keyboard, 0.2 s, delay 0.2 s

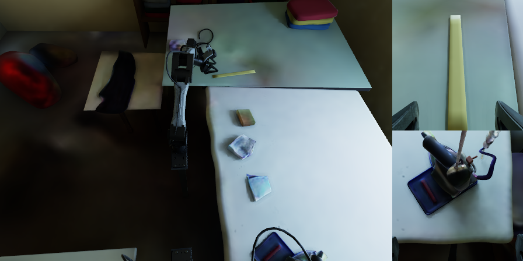R 224 648 -84, 48 87 5, 9 1 -100, 98. L 113 897 997, 88 46 11, 13 0 -99, 64. Camera 967, 0 85 52, 100 0 0

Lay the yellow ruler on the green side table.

esc
